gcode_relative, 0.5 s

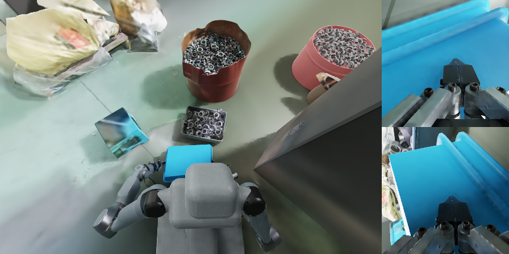R 295 -124 125, 78 42 -47, -42 -21 -88, 0. L 298 269 126, 39 -45 -80, 86 -13 50, 0. Camera -2 55 1550, 40 0 -92, -2 -100 0

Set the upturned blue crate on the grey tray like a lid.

T1 G91 G1 X-4.3 Y-13.2 Z29.6 A0.3 B0.1 C-4.0 S0.0
T2 G91 G1 X22.5 Y-17.9 Z29.5 A0.5 B-0.4 C-4.5 S0.0
